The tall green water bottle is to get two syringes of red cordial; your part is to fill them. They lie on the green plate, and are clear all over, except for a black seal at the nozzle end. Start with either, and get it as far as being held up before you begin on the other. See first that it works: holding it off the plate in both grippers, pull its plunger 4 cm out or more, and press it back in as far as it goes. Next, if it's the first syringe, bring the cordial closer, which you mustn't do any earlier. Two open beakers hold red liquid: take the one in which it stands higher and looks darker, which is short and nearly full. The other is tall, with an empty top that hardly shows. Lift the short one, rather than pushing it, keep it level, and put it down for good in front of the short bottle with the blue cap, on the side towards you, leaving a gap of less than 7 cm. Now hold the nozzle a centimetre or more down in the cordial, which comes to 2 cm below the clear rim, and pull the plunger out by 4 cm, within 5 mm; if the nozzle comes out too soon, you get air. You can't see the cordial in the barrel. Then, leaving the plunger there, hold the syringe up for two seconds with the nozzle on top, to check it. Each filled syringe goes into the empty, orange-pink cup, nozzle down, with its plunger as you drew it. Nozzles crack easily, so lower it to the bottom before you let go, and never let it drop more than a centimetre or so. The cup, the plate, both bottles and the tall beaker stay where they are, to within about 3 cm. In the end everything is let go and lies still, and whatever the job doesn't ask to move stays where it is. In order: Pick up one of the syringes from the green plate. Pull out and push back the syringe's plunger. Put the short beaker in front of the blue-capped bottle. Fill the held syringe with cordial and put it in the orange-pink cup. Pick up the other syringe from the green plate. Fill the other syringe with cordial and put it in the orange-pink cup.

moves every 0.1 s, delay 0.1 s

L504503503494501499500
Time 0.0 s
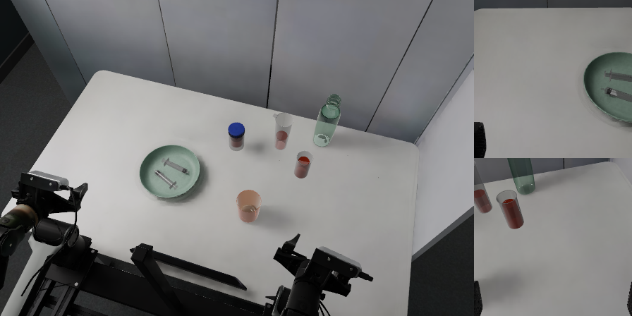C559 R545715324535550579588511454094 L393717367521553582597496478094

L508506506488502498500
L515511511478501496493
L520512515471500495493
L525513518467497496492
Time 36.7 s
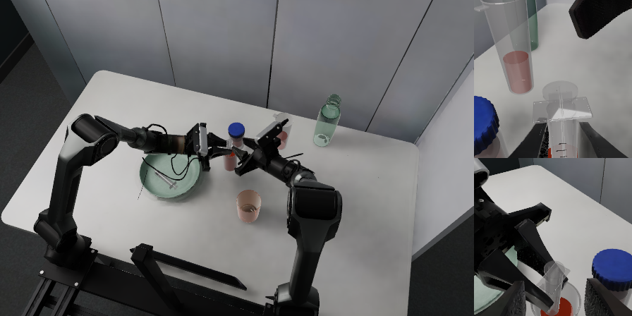C559 R500740409434533567573509568038 L494754415594531512513498401015

R500497501 L502494500
R501498501 L502495500
L502494500
L502494500
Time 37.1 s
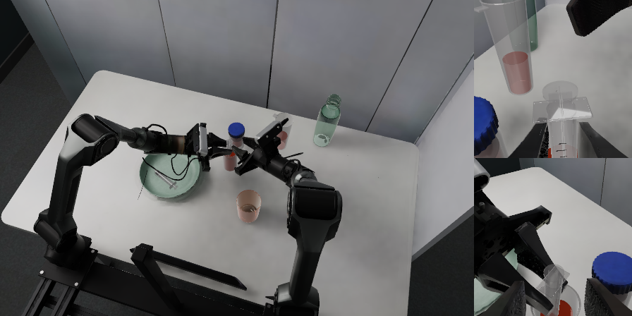C559 R500740409433533567573508568038 L494754415594531512513498401015

L502494500
L502494500
L502494500
L502495500
L502496500
L501497500
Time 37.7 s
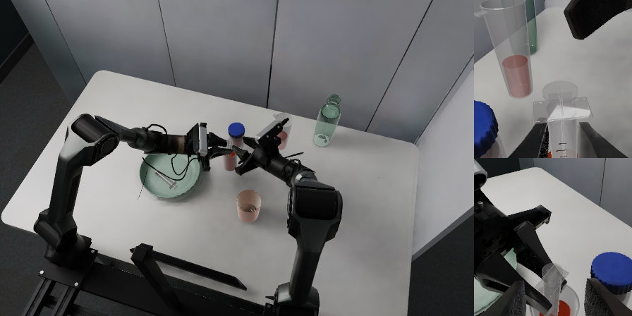C559 R500739409433532567573508568038 L495753415595530512513499401015

hold
hold
R497501503
R494503505
R489506509
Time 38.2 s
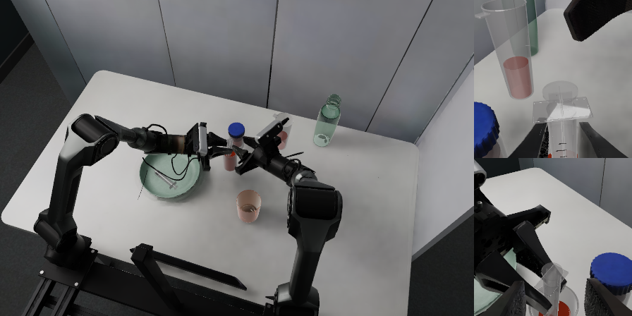C559 R500739410433532567573508568038 L495753415595529512513499401015

R486508513
R485508515
R487509514
R490507512
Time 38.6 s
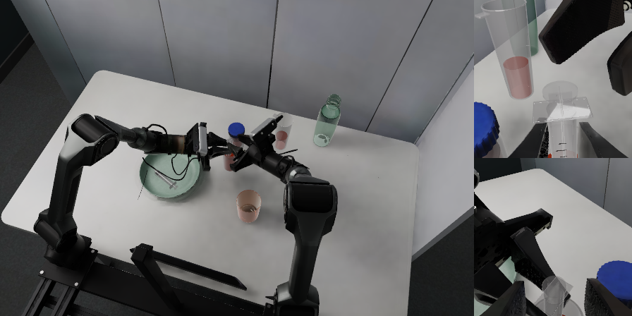C559 R496741413432532566572509569038 L495753415595529512513499401015

R493506509
R496504507
R497504505
R498503503
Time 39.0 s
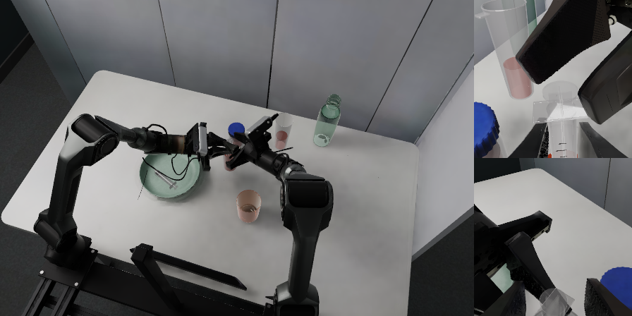C559 R494743416432532567572509569038 L495753415595529512513499401015

R499503502
R499502502
R500502502
R500502501
R500502501
R500502501
R500502501
R500502501
hold
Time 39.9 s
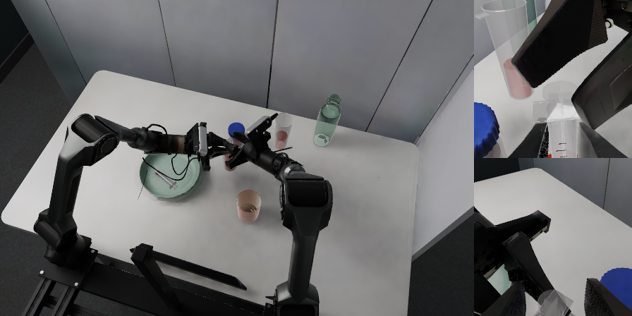C559 R494743416433532567572509568038 L495753415595529512513499401015

hold
hold
hold
hold
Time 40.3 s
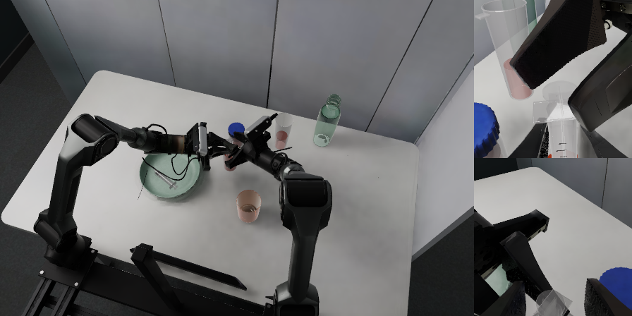C559 R494744417433532567573508568038 L495753415595529512513499401015

R499500499500500500463
R498500499500500500463
R498500499500500500478
R500500500500500500484
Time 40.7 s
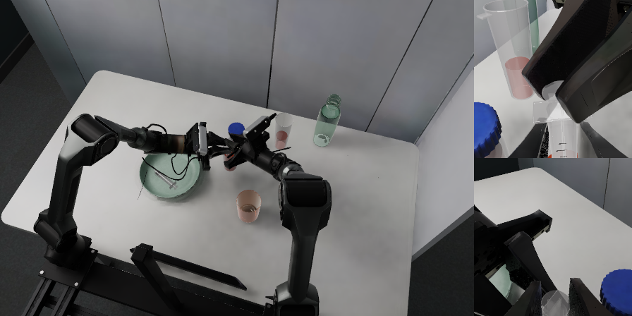C559 R493743417433532567572508568017 L495753416595529512513499401015

R501500500500500499484
R501500500500500500484
R501497500 L500501500
R501493500 L500502500
R501487500 L500503500
R502482501 L500504500
R502478501 L499506500
R501475501 L499507501
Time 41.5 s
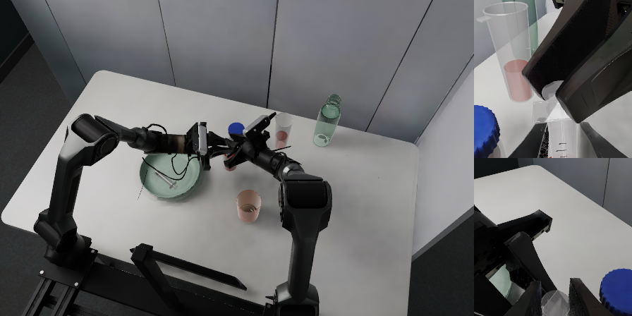C559 R493742416434534567573508568017 L495752415595528512513497401015

R500475501 L499508500
R500475501 L499509500
R499478501 L499510500501500503490
R499480501 L499510500501500503490
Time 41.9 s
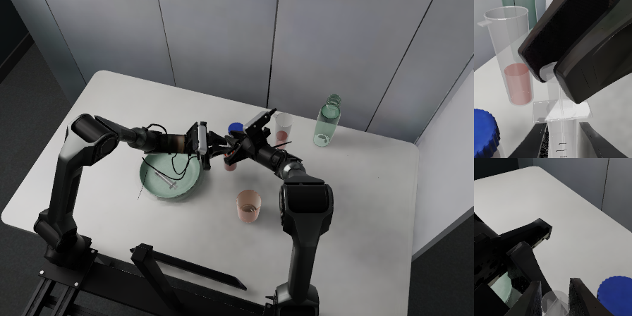C559 R493739416434535566573507568017 L495751415596527512513497401015

R499483500 L498510501501500503490
R499484500 L498510501501500503490
R499485500 L498510501501500503490
R499486501 L499510500501500503490
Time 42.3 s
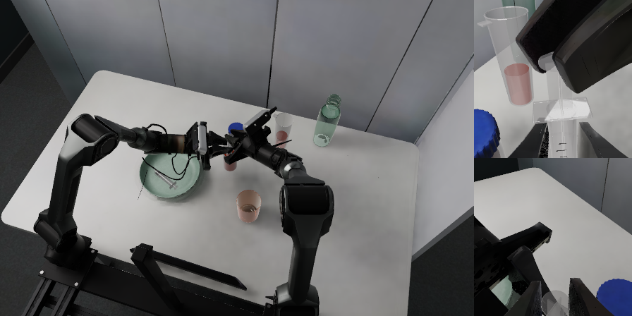C559 R493738417434535567573507568017 L495751415596527512513497401015

R499486501 L499510500501500503490
R499488500 L498510500501500503490
R499489500 L498510501501500503490
R499489500 L498510501501500503490
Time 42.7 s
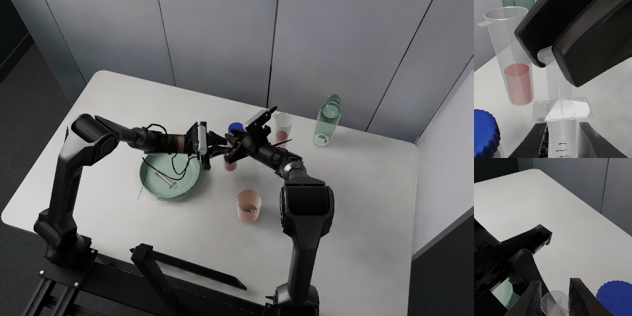C559 R493737417434535567573507568017 L495751415596527512513497401015

R499490501 L498509501
R499490501 L499510500
R499491500 L499510500
R499491500 L499510500
R499492500 L498510501
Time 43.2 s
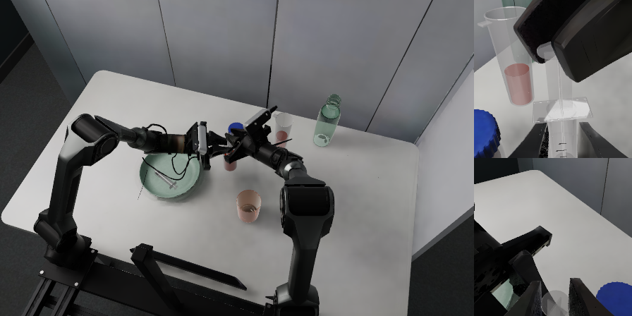C559 R493736417434534567573507568017 L495751415596527512513498401015

R499492500 L498510501
R499493501 L499509500
R499493501 L499508500
R499493501 L499509500
R499493500 L498508501
R499493500 L499508501
R499493500 L499508500
R499493500 L499508500
R499494501 L499508500
R499494501 L498508501
R499494500 L498508501
R499495500 L499508500
R499492500 L499508500
R499490500 L499508500
R499489500 L499508500
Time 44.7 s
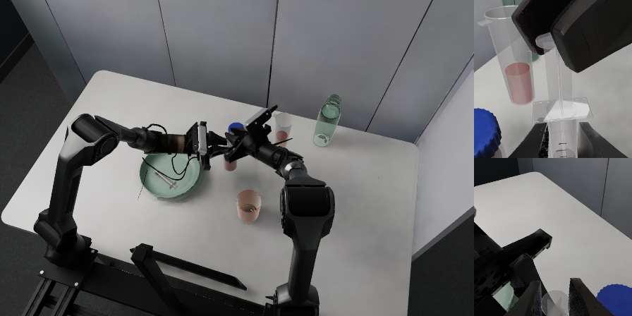C559 R493735417434534567573508568017 L495752415595527512513498401015

R499489500 L499508500
R499491500 L499508500
R499494500 L499508500
R499495501 L499507500
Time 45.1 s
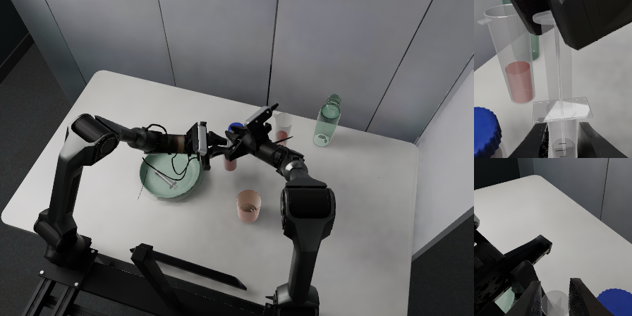C559 R494734417433533567573508568017 L495752415595528512513499401015

R499496501 L499505501
R499497501 L499502501
R499499500 L499500501
R499500500 L500498501
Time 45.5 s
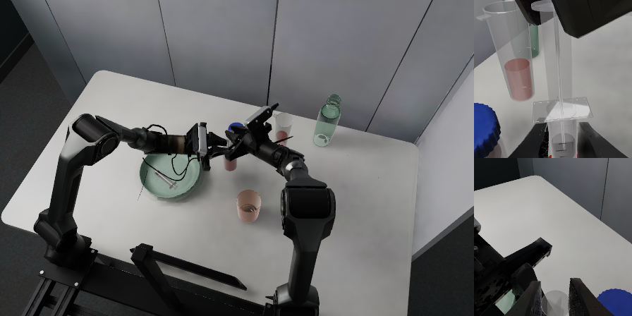C559 R494733417433533567573508568017 L495753415595528512513499401015

R499502500 L500497500
L500497500
L500497501
R500502500 L500497501
R500502500 L500496501
R500502500 L500496500
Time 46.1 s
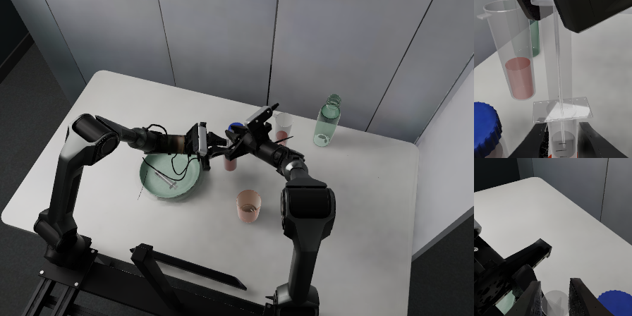C559 R494733417433533567573508568017 L495753416595529512513499401015

R499502500 L500497500
R499502500 L500497500
R500502500 L500496500
R500502500 L500496500
L500496500
L500496500
L500496499
L500497500
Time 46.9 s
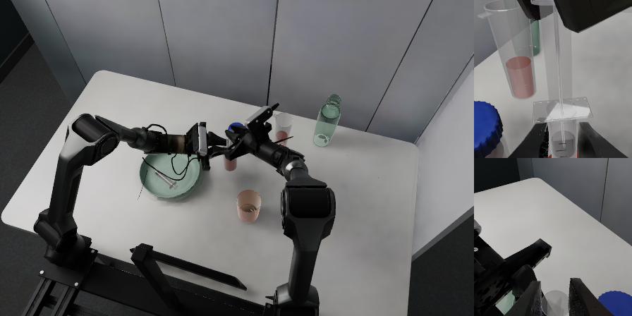C559 R494733417433532567573509568017 L494753416595529512513499401015

R500502500 L500497500
R500502500 L501497499
R500502500 L501497499
R500502499 L501497499
R500502499 L501497499
R500502500 L501497499
R500502500 L501497499
R500502499 L501498499
R500502499 L501498499
R500503499 L501498499
R500503499 L501498499
R500503499 L501498499
R500502499 L501498499499500499523
R500503499 L501498499499500499523
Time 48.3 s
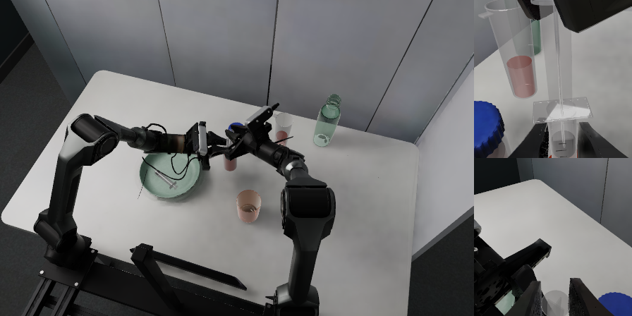C559 R494733417433532567573508568017 L494753416595530513513500401018

R500502499 L500498499500500499517
R500502499 L500498500
R500503499 L499497501
R500503499 L499497501
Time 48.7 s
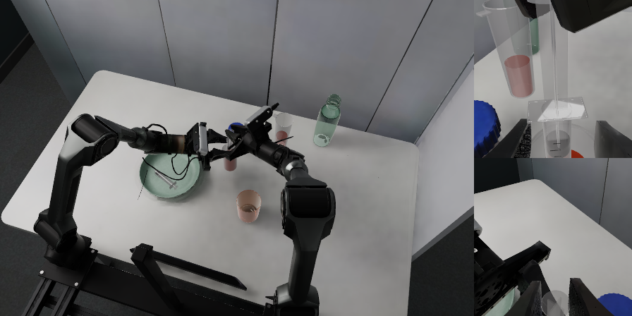C559 R494733417433532567572507569017 L495753416595530512513498401037

R500503499 L499498501
R500503499 L492495500
R500503499 L485492499
R501494499 L473485496501500502500
R501486499 L464479496500500504500
R502473500 L462475497500500507500
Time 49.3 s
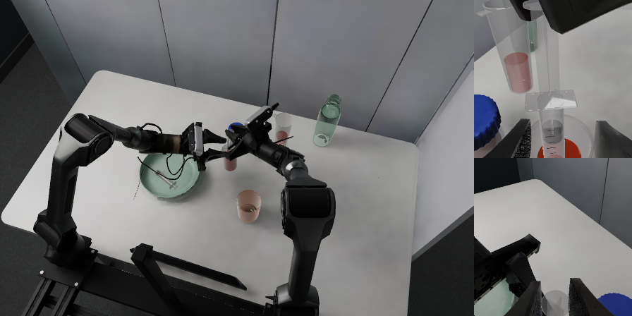C559 R493733417433532567572508568017 L490750414594532512513498401037

R504461501 L464476497499500510500
R504450501505499495490 L470481497499500510500
R504445499509497492490 L476486497498500509500
R503445495522493484490 L483493498499500506500
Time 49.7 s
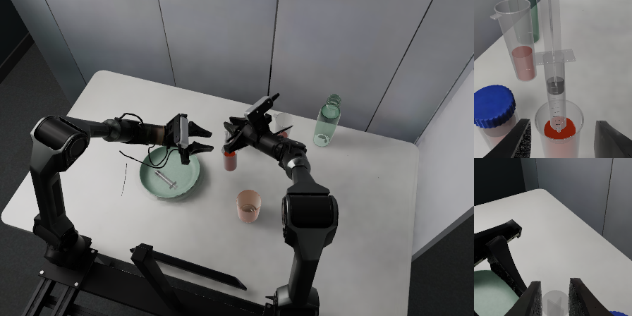C559 R493721416432531566571507570017 L480742413591541511513500401037

R501448492532490478490 L487496499499500504500
R499451489540489474490 L492499500
R498451488544488472490 L494500501
R498451488545489472490 L496500501
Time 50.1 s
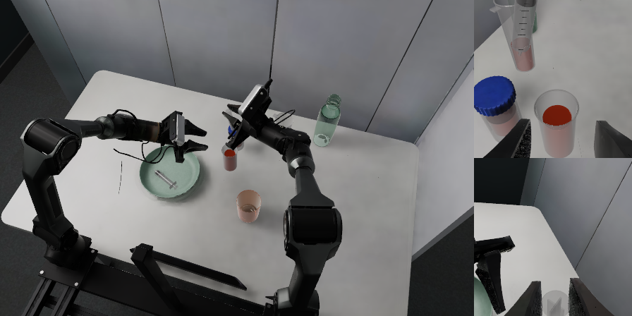C559 R492705414430524567559467574017 L477740413589545510512499401037

R498450488545490473490 L496500501
R498449488546492473490 L497500501
R497449488546493474490 L497500501
R498450488547494474490 L497500502
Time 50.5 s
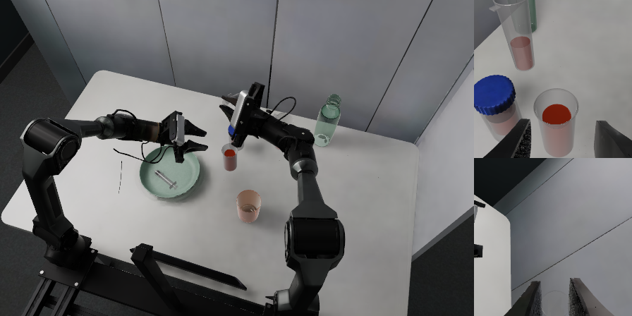C559 R490691410426513566532420551017 L477740413588545510512499401037

R497450488547495474490 L497499501
R497450488547496475490 L497499501
R498450487547497475490 L497500501
R498451487547499476490 L497500501
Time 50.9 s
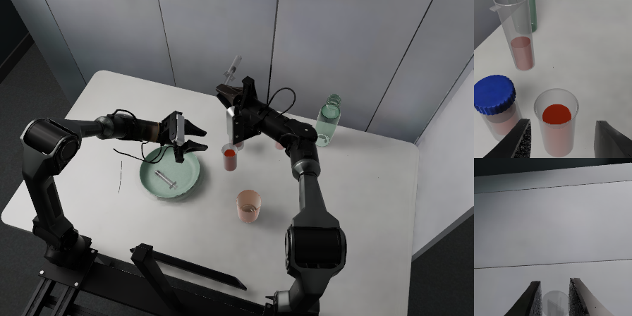C559 R488676406423501564502400504017 L477740413588545510512499401037

R498451487548500477490 L497500501
R498452487548501478490 L497500501
R497452486548502478490 L497500501
R497452486548503478490 L497500501
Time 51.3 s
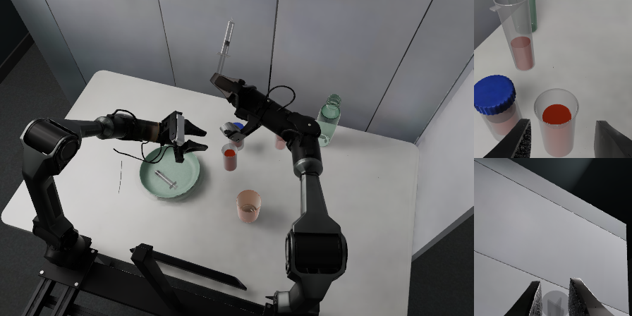C559 R487662403420490559476415453017 L476740413588545511512499401037

R497452485549504479490 L497500501
R497456486544504482490 L498499501
R497461487540504485490
R498468490531504489490
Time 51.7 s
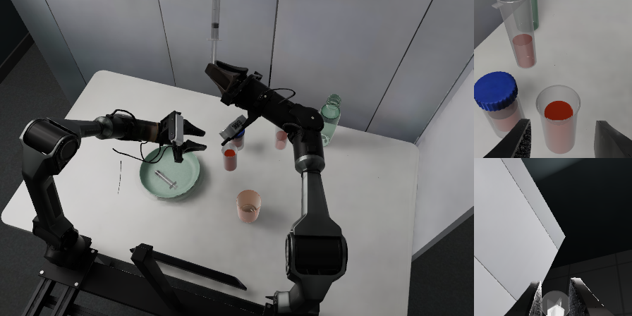C559 R485649399417480553459457419017 L476740413588546511513499401037

R499475493524503491490
R500483496516503494490
R501488498510502496490
R501494501505502498490
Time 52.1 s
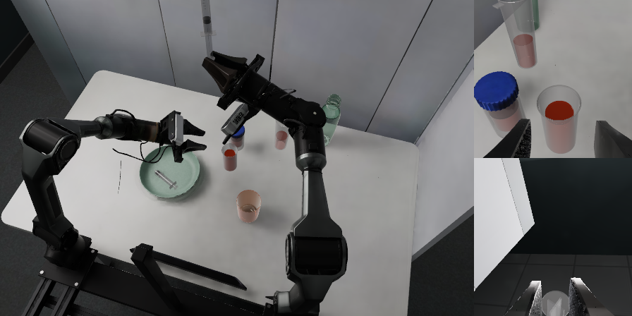C559 R485642396416475548454484413017 L476740413588546511513499401037

R501496501
R501498502
R502498502
R502498502
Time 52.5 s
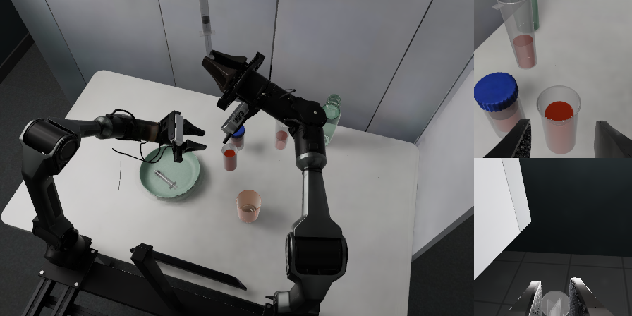C559 R484641395416474548454487412017 L476740413588545511513499401037

R502498503
R501498502
R501498502
R502498502
R502498503
R502498502
R501498502
R501498502
R502498502
R502498502
R502498502
R501498502
R501498502
R501498502
R502498502
R502498502
R501499502
R501499502
R501499502
R501500502
R501500502
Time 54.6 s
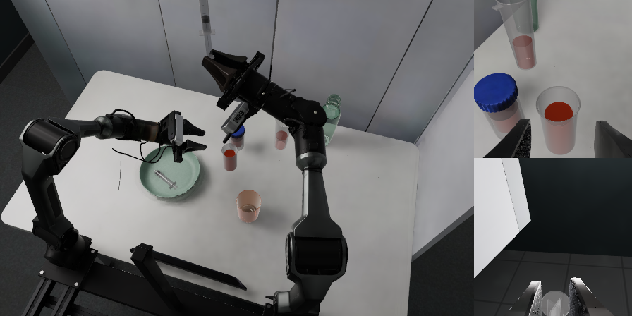C559 R484640395416474548454487412017 L476740413588545511513499401037

hold
R501500502
R501500502
R501500502
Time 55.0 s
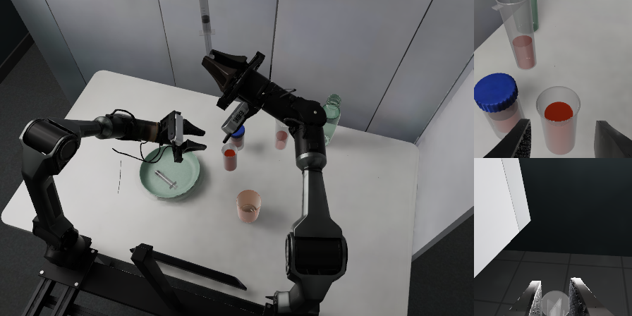C559 R484640395416474548454487412017 L476740413588545511513499401037

hold
hold
hold
hold
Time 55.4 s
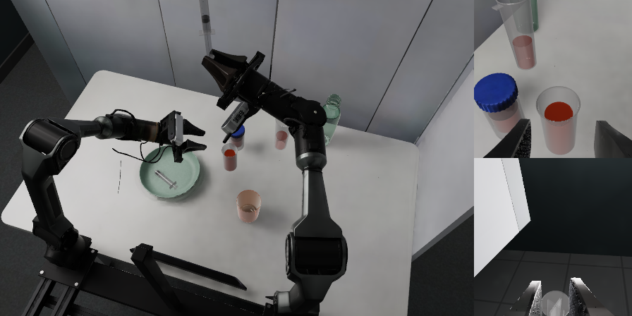C559 R484640395416474548454487412017 L476740413588545511513499401037

hold
hold
hold
hold
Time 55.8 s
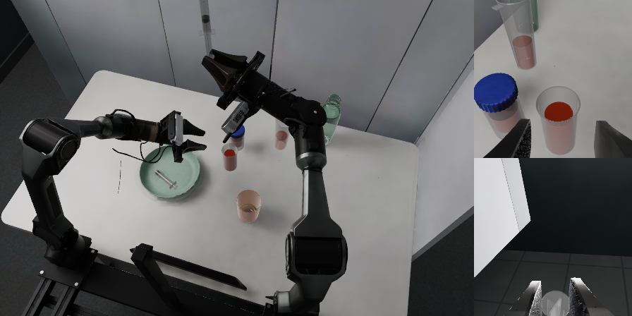C559 R484640395416474548454487412017 L476740413588545511513499401037

hold
hold
hold
hold
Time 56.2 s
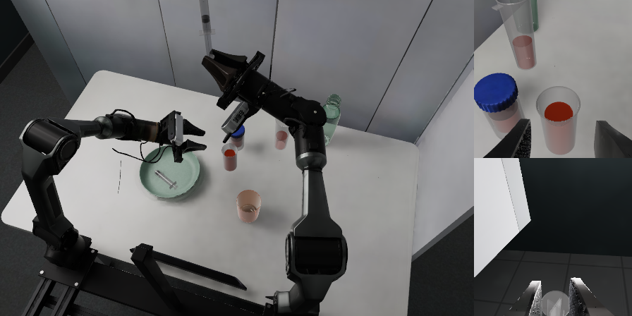C559 R484640395416474548454487412017 L476740413589545511513499401037

hold
hold
hold
R501506498493500505490 L498502499504498502500
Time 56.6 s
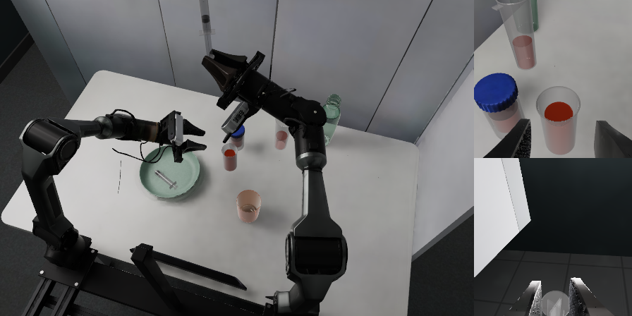C559 R484640395416474548454487412017 L476740413589545511513499401037

R503512497487500510490 L495503499509496505500
R506521493476501518490 L490506499516495510500
R508525489469501524490 L487509499520493514500
R510529486465501529490 L485511498523494518500
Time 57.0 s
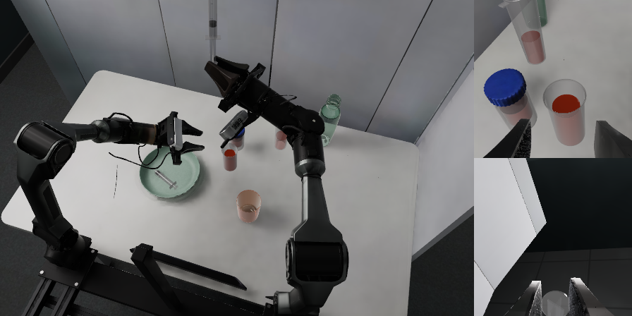C559 R486646395420473554455467417017 L473740413585548519516512402037

R511532485463501531490 L483513498523494521500
R512534485462501533490 L481513498523496523500
R512535484462501534490 L480513498521497525500
R512536484463501535490 L479513497519499527500
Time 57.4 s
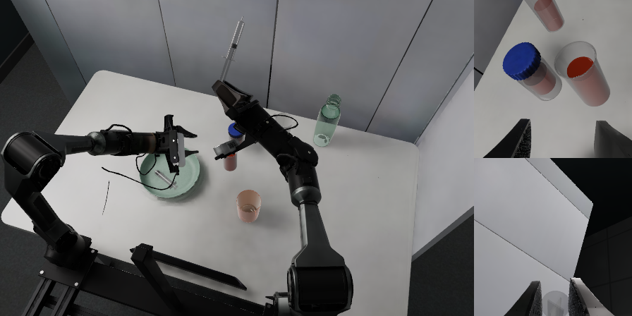C559 R490658392431474568471424442017 L468743411573558537513541410037

R513538484463502536490 L478514496517501528500
R513539484464502537490 L477515495514502530500
R513540483464503537490 L476515495511503531500
R513541483465503538490 L477513496508503530500
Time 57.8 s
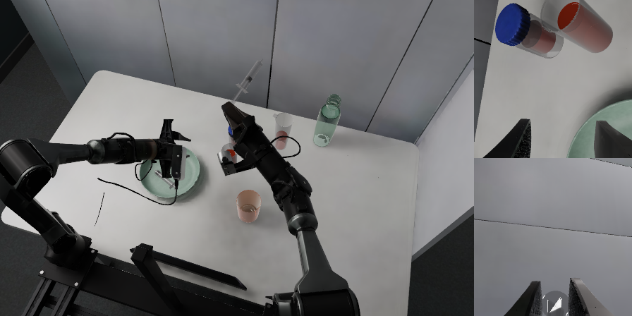C559 R494672387443481580504402480017 L462746410554569548495560420037

R510527488477502526490 L483508497504503522500
R510528488477503527490 L485506496502504523500
R510532485475503530490 L484508494498506525500
R512540483469505536490 L480509493495507529500
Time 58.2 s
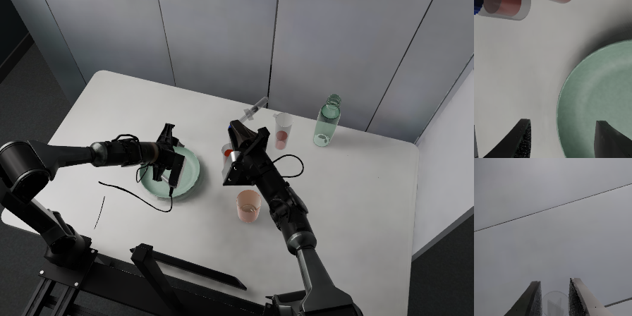C559 R497683383452490587536407509017 L456749409536579550474560424037

R513544483468506538490 L478512492490509530500
R513544483468507539490 L478516489485509529500
R513545482468508539490 L478517488480510527500
R513544482468509539490 L478516487476510524500
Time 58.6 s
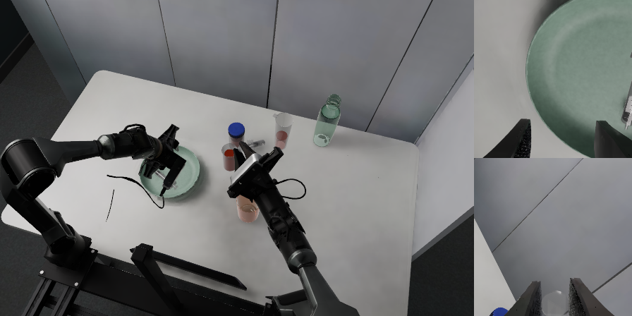C559 R501698378460505592570437534017 L450752407515591540450541424037

R512540484472510535490 L479514489475509519500
R511535485475510532490 L481512489476508514500
R508527488482508524490 L486510490480506509500
R506520490486507520490 L489508491483505506500
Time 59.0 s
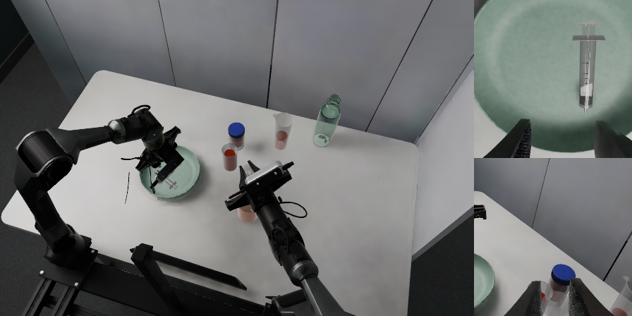C559 R505711374467521592591480537017 L444755405500599516437513423037

R504512492491504513490 L492506492488503505500
R503508494495503509490 L494505494491502504500
R501504496498502505490 L496504495494501503500
R500502497 L497503496495501502500
